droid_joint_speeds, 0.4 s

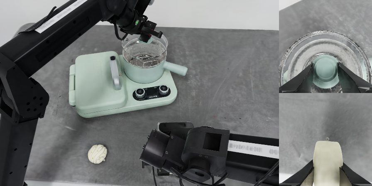R joints 70 74 51 -56 17 64, 134 -103 84, 33 3 -94, 10 -100 0, 27. L joints -33 128 135 -55 0 0, 495 -4 214, 55 -34 -76, -52 -85 0, 30. Camera -42 -23 616, 60 4 -80, 7 -100 0

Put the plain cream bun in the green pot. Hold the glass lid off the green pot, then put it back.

[-0.07, 0.02, 0.10, -0.05, -0.01, -0.07, 0.73, 0.00, -0.01, -0.01, 0.01, 0.00, 0.00, 0.83]
